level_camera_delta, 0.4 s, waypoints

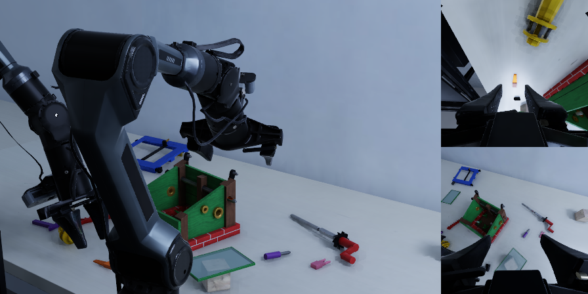R 31 370 1110, 20 74 64, 96 -1 -29, 99. L -228 528 1128, 33 91 -26, 60 1 80, 47. Camera 577, 0 31 95, 100 0 0

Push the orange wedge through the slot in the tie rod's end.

R500500500500500500501 L514536493500500500501
